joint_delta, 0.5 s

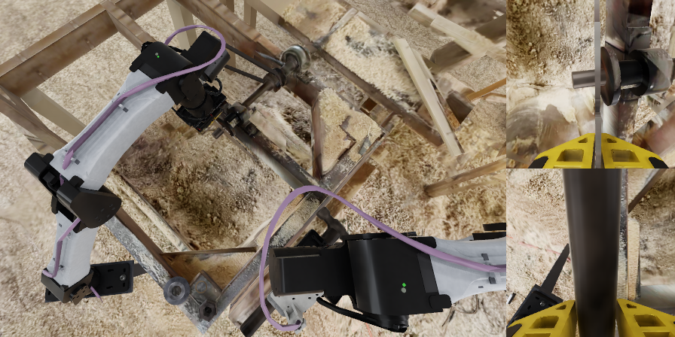R joints 87 90 93 -88 -4 -41, 3 -117 214, -6 8 -99, 78 63 0, 26. L joints -43 136 143 -83 1 -85, 368 54 153, 16 -17 -97, 65 -73 24, 2. Camera 55 6 722, 29 -8 -96, -10 -99 5

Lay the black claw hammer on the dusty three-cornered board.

R476485485499499478474 L502477477492501501498
